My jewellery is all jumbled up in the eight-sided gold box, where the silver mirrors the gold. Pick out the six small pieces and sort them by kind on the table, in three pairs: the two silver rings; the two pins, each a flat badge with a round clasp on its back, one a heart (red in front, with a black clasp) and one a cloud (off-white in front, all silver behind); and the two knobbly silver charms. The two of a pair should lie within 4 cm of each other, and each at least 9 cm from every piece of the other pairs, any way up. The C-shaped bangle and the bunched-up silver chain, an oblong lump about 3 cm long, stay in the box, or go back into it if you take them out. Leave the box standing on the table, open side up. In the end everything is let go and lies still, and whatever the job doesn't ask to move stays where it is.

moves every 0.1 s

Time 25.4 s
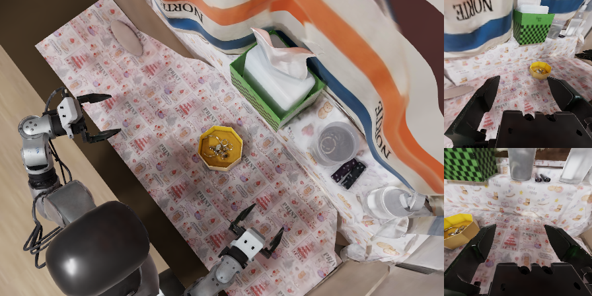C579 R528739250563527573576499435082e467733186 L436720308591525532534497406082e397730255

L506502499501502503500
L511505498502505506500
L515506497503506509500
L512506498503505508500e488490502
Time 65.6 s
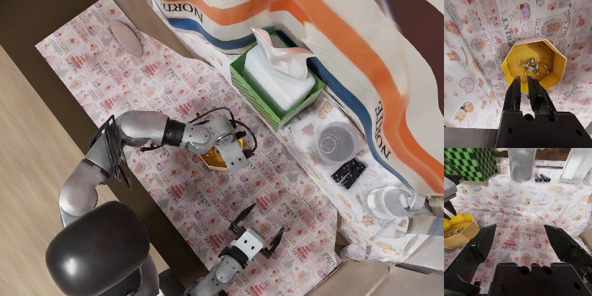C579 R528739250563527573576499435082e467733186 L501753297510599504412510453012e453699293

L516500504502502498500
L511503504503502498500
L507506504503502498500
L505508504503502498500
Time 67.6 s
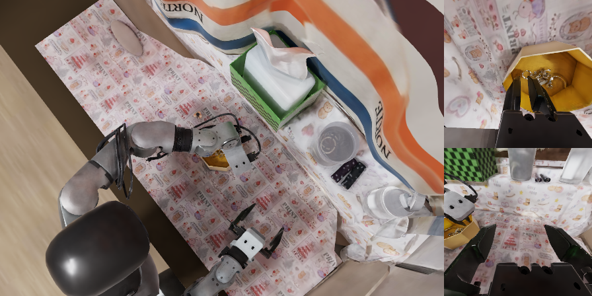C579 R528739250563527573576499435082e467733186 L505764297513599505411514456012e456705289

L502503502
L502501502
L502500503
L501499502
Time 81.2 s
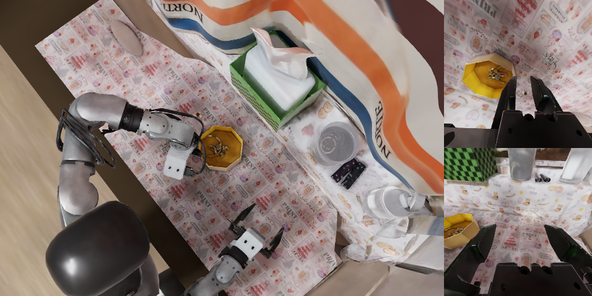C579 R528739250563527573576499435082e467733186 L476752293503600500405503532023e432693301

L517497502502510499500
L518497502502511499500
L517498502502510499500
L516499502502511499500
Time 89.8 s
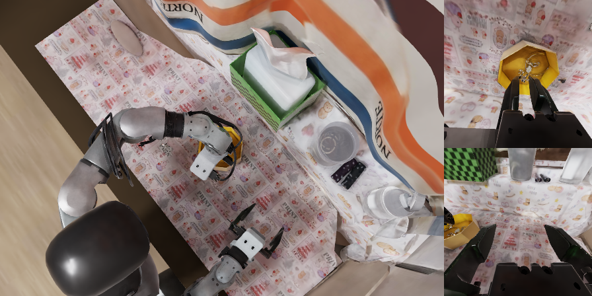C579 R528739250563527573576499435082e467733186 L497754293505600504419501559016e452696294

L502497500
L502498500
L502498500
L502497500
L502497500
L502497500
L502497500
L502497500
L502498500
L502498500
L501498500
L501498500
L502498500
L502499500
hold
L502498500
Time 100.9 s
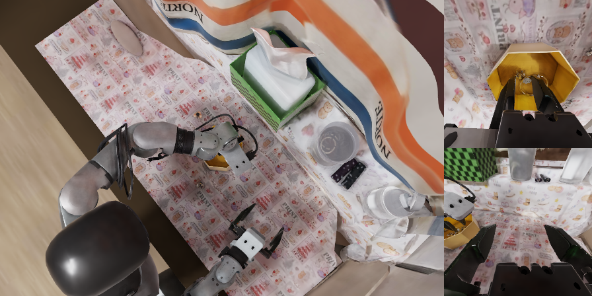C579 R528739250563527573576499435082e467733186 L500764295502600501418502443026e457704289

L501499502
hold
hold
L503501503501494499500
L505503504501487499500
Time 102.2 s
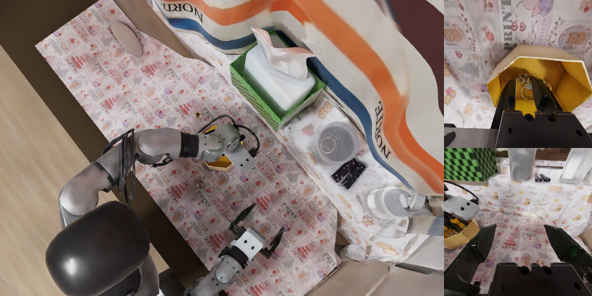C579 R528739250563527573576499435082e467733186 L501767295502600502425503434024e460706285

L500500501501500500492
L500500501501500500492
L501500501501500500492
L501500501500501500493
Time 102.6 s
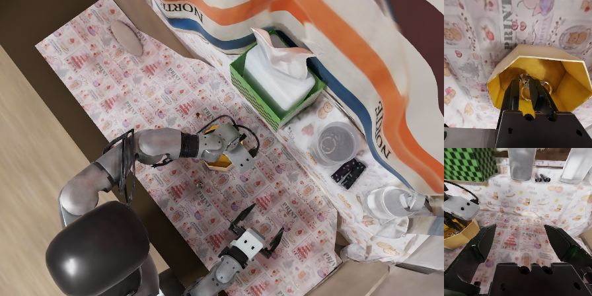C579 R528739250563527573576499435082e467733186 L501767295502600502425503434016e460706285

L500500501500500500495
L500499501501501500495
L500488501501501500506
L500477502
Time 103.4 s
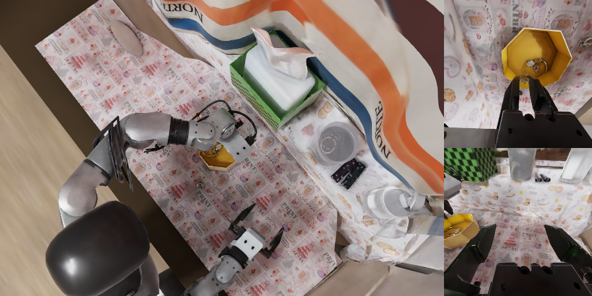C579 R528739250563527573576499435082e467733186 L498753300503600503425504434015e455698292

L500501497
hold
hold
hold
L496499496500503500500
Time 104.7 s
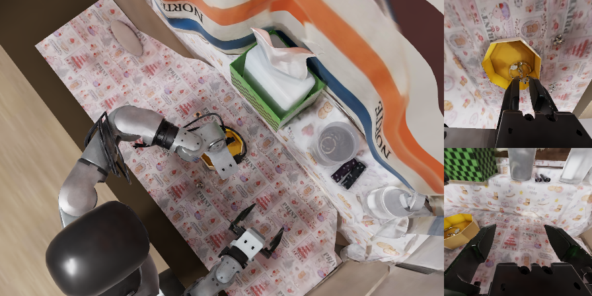C579 R528739250563527573576499435082e467733186 L492751291502600501414502449015e449696296

L490497487501508500500
L492498489501507500500
L492499489500507500500
L492499489500507499500
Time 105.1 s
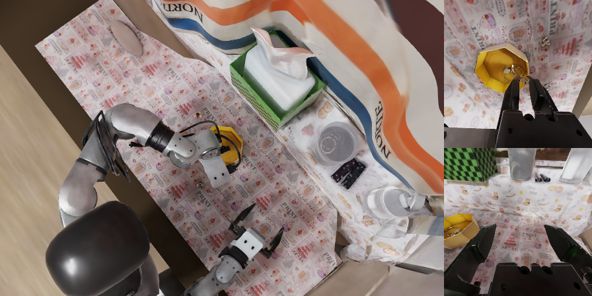C579 R528739250563527573576499435082e467733186 L488751287501600501410501457015e448696297

L491499488500508499500
L490499487501508500500
L490499487501508500500
L491503489501509499500
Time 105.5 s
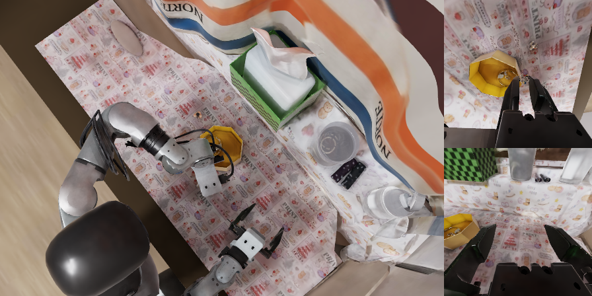C579 R528739250563527573576499435082e467733186 L484751282501600500406501466015e447696297

L493506491501510499500
L493509490500510499500
L493510490500510499500
L494508492500509499500
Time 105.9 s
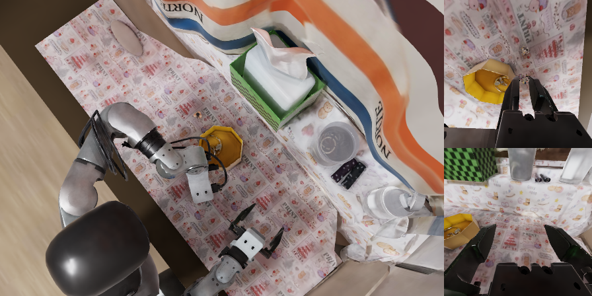C579 R528739250563527573576499435082e467733186 L481754278501600500403501476015e445697298

L497510495501508499500
L498513497501508499500
L498516497501508499500
L499517497500509499500
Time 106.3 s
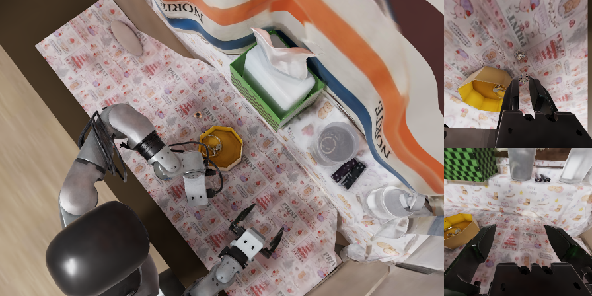C579 R528739250563527573576499435082e467733186 L480758277501600500401501486015e445699298

L499516497500509499500
L500516499500507500500
L500517499501504500500
L501517500501503499500
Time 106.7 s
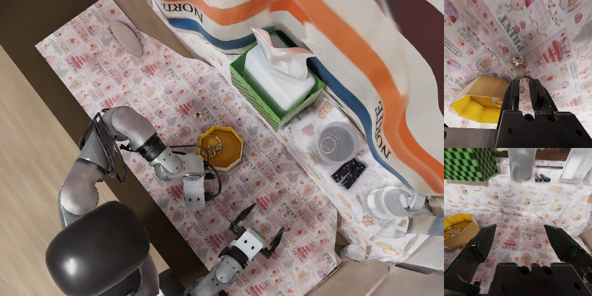C579 R528739250563527573576499435082e467733186 L480764276500600500400500493015e445702297

L500511500
L501509501
L501509500
L501507500
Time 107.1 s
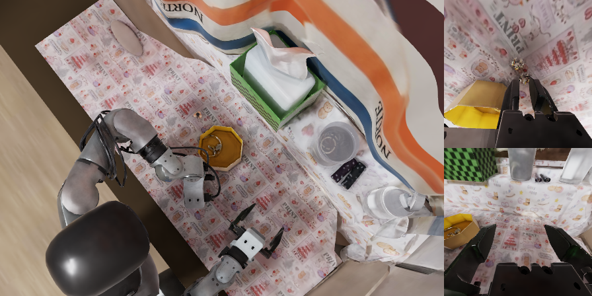C579 R528739250563527573576499435082e467733186 L480767276501600500400501494015e445703296

L501503501
L501501500500500500514
L500500500500500500508
hold
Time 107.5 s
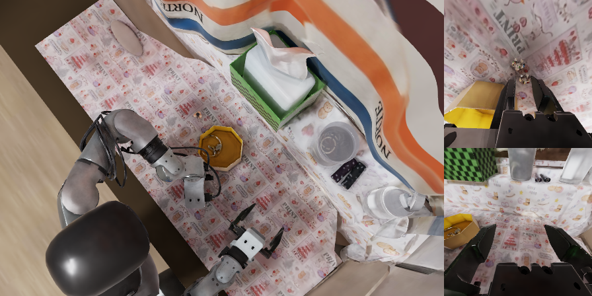C579 R528739250563527573576499435082e467733186 L480768276501600500400501494024e445704296

hold
hold
hold
hold
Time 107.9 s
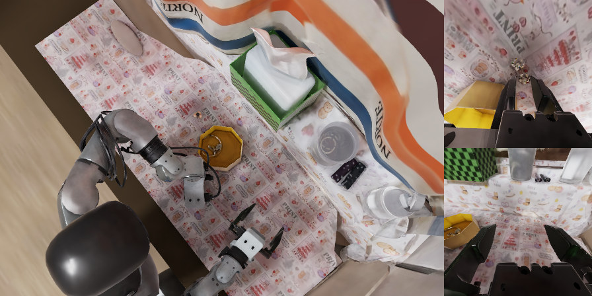C579 R528739250563527573576499435082e467733186 L480768276501600500400501494024e445703296

L500490500
L500480500
L501467499
L501460498
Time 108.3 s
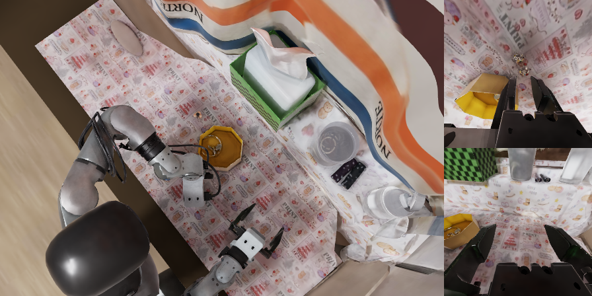C579 R528739250563527573576499435082e467733186 L480762277502600501400502494024e445700297

L500473497
L499490497
L499499497
hold
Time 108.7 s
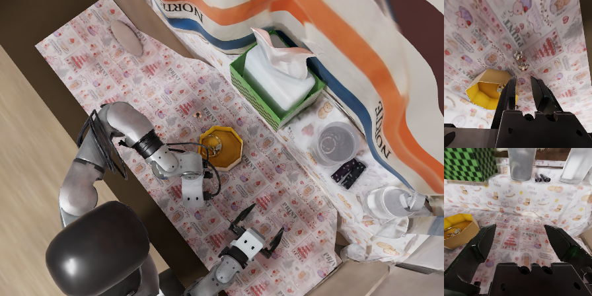C579 R528739250563527573576499435082e467733186 L480756276502600501400502494024e444697298

hold
hold
L505492505499507497500
L509486512499515495500
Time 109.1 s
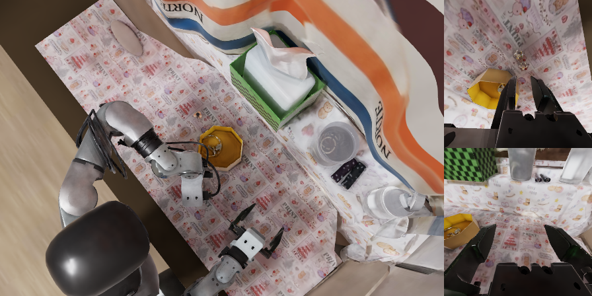C579 R528739250563527573576499435082e467733186 L480754277503600500400503498024e443696299

L511487515499517495500
L513492514499515495500
L512495513499513496500
L512496513500512495500
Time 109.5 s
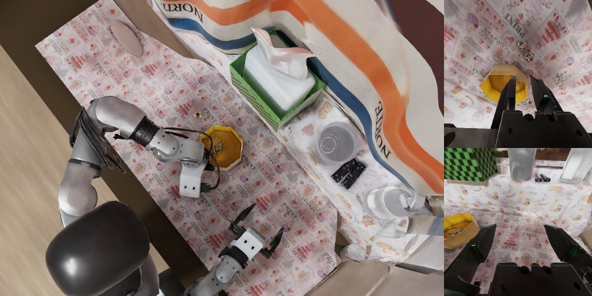C579 R528739250563527573576499435082e467733186 L483752282507600497401507515024e440693300

L513497514500512495500
L513498514500511495500
L513499515500511495500
L513499515500511495500
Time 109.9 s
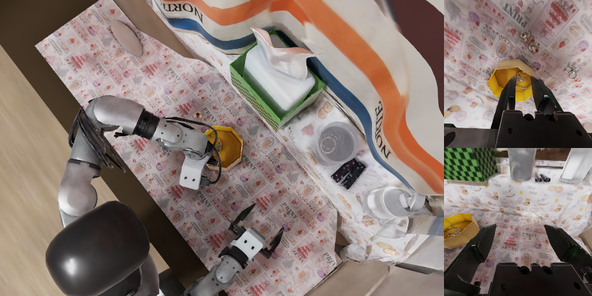C579 R528739250563527573576499435082e467733186 L487752286511599495405512529024e440693300

L510499511500507497500
L509501510500508497500
L510504510500509496500
L510507512500511495500
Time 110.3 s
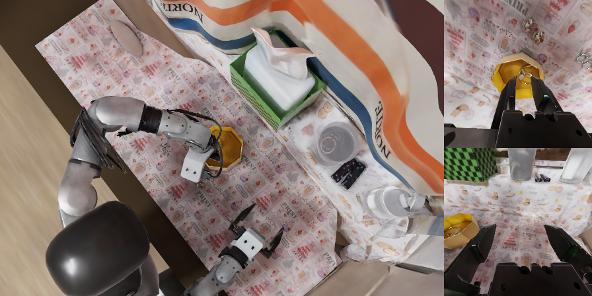C579 R528739250563527573576499435082e467733186 L491753290515599493409516539024e441693300

L508509512499510496500
L504506509500507498500
L503506507500506498500
L503507506500506498500
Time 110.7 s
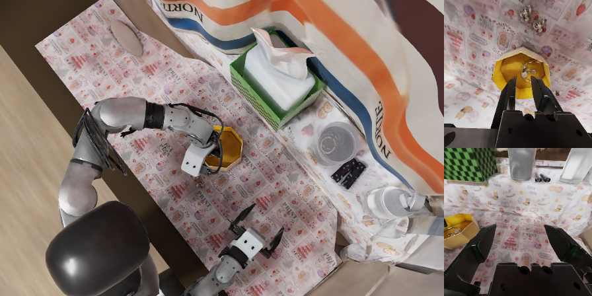C579 R528739250563527573576499435082e467733186 L492755292517598492413519546024e442694299

L504509506500506498500
L503509507500506499500
L503508507500505499500
L502507507500505499500
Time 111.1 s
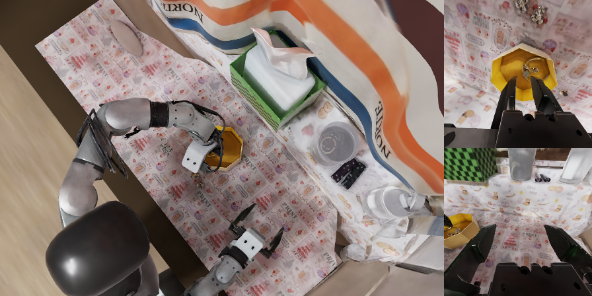C579 R528739250563527573576499435082e467733186 L494758294519598490418522553024e444696298

L502506506500504499500
L501506505500504499500
L500504504
L500504504
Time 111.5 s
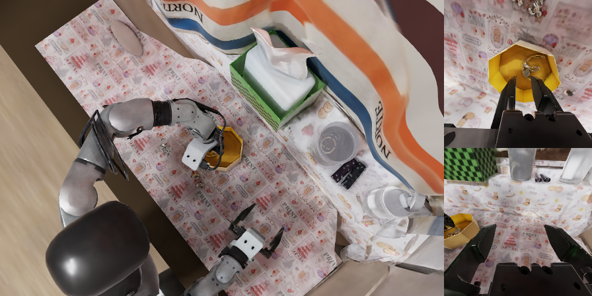C579 R528739250563527573576499435082e467733186 L495759295520597489421523557024e446697298

L500504503500501499500
L500506503
L500506503500502500500
L501506504
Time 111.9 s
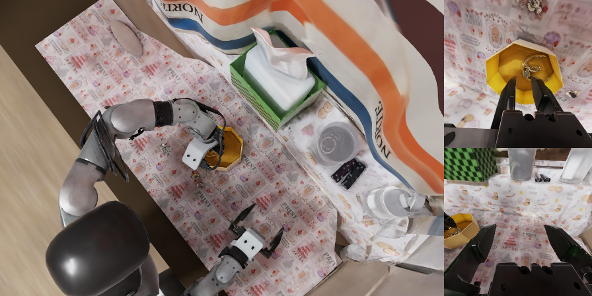C579 R528739250563527573576499435082e467733186 L495761296521597488422524558024e447698297

L500506503500502500500
L500505504
L499506504500501499500
L500506504500501499500
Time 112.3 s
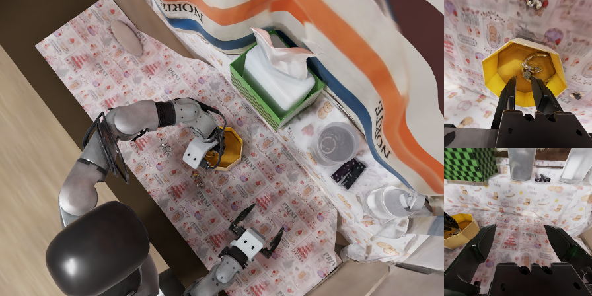C579 R528739250563527573576499435082e467733186 L496763296521597487424525560024e448698296

L500505503
L500503502
L499502502
L499501502
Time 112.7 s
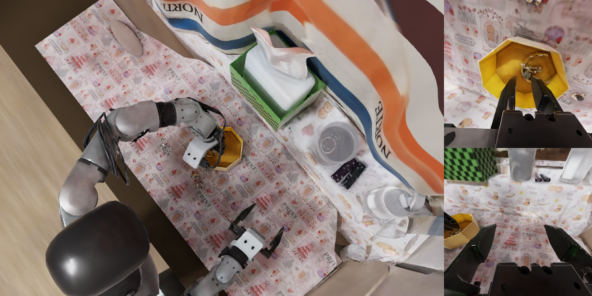C579 R528739250563527573576499435082e467733186 L496764296522597487424525560024e448699296

L499501502
L499501501
L499500501
hold
L499501502
L499500502
L499500502
L499500502
L499501502
L499500502
L499500502
L499500502
L499500503
L499500503
L499500502
L499501502
L499500502
L499500502
L499500502
L499500502
L499501502
L499500502
L499503504
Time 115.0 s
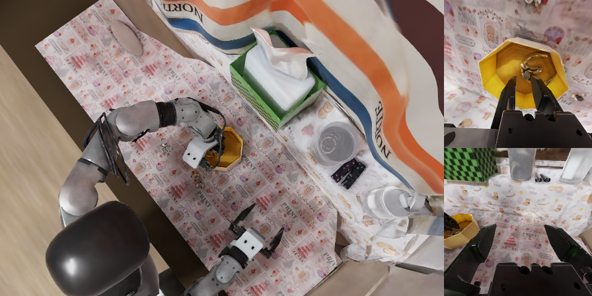C579 R528739250563527573576499435082e467733186 L496764296522597487425525561024e448699296

L499506505
L499509505
L498510504
L498507503
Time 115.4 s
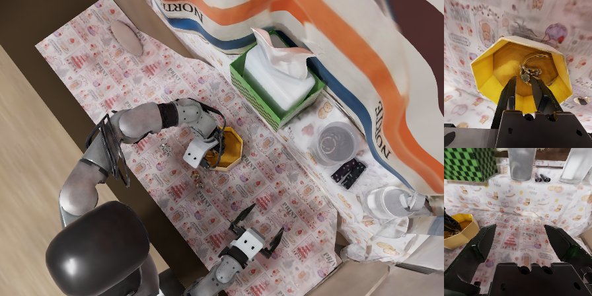C579 R528739250563527573576499435082e467733186 L496767297522597487424525560024e450700295

L499503503
L499501503500500501495
L499501502500500501495
L499500503501500501492
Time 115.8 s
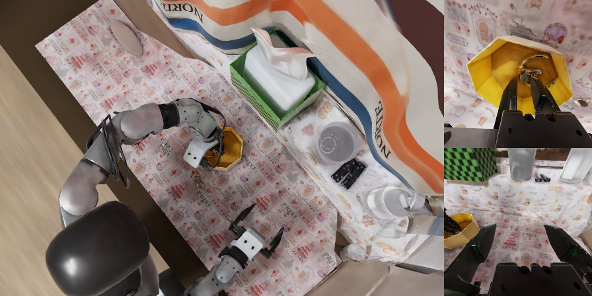C579 R528739250563527573576499435082e467733186 L496767297521597487424525560018e450701295

L499500502501500500492
L499500502501500500492
L499500503501500500494
L499500503501500501494
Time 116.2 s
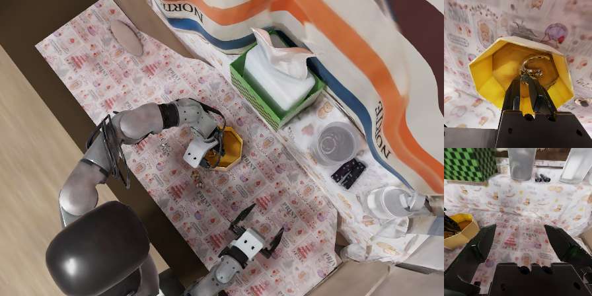C579 R528739250563527573576499435082e467733186 L496767297522597486425525561013e450701295

L499500503501500501495
L499500503501500500495
L499500503501499500495
L499500503501499500495
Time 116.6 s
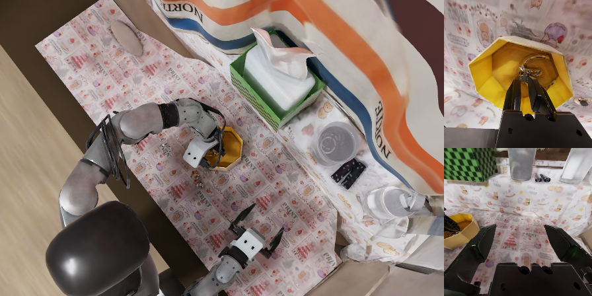C579 R528739250563527573576499435082e467733186 L496767297522597487425525561012e450701295

L499501503501499501506
L498501502
L498486502
L499471502
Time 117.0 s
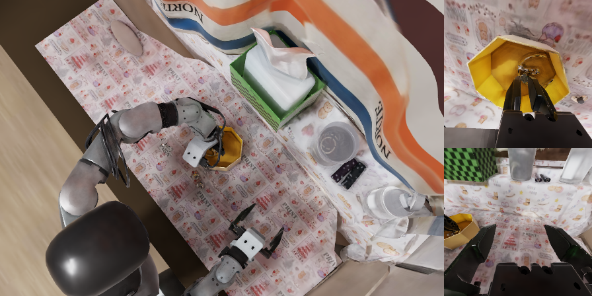C579 R528739250563527573576499435082e467733186 L495765298520597488424523561012e449700296

L501467500499492499500
L503472496498485499500
L502478496498479499500
L504479496499477499500
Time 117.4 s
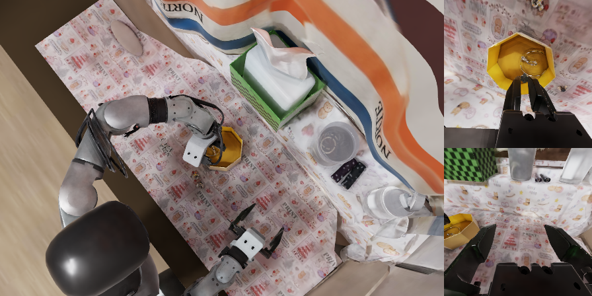C579 R528739250563527573576499435082e467733186 L494756298522597492414523546012e443695299

L504487498499485499500
L504494498499493499500
L503498500
L503498500
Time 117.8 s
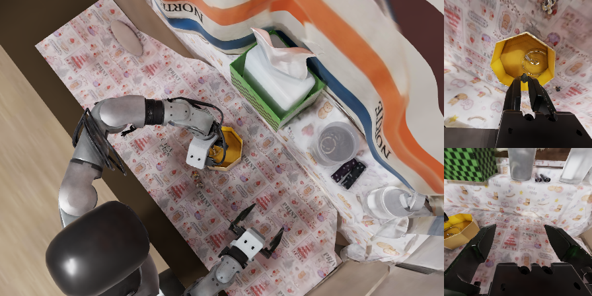C579 R528739250563527573576499435082e467733186 L495754298523597494411523538012e442694299

L502498500
L502498500
L502498500
L502498500
L502498500
L502498500
L502498500
L502498500
L501498500
L501498500
L502498500
L501498501
L501498501
L501498500
L501498501
L501498501
L501498501
L501498501
L501498501
L501498501
hold
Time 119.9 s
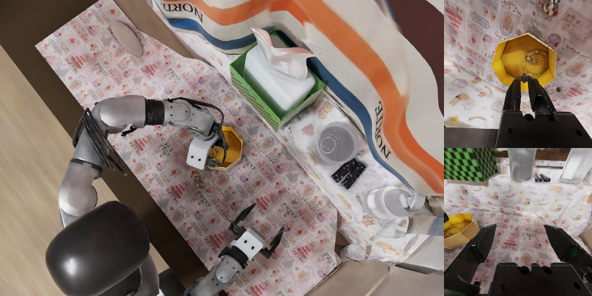C579 R528739250563527573576499435082e467733186 L495754297523597493411524538012e442694299

hold
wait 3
L497498505501497501500
L494496509501495502500
L492494512501493503500
